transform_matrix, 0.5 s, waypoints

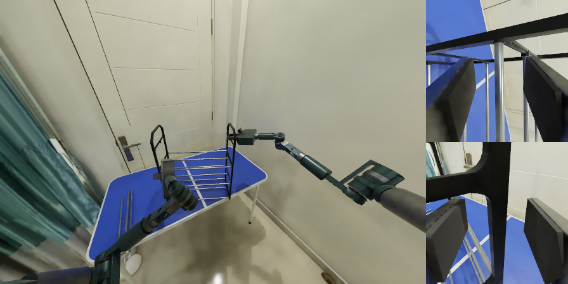R 798 -109 392, 41 89 -21, 91 -42 -2, 39. L 570 254 299, 75 49 -44, 49 4 87, 33. Base. Camera 99 -1 730, 88 0 -47, 0 -100 0
right matrix: 0.107 0.907 0.408 0.798 0.184 -0.421 0.888 -0.109 0.977 -0.019 -0.212 0.392; gripper: 0.039
left matrix: -0.442 0.486 0.754 0.570 0.872 0.037 0.488 0.254 0.209 0.873 -0.441 0.299; gripper: 0.033
base: 0.000 0.000 0.000

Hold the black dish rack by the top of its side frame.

right matrix: 0.111 0.907 0.407 0.803 0.183 -0.421 0.889 -0.097 0.977 -0.024 -0.212 0.384; gripper: 0.040
left gripper: 0.031
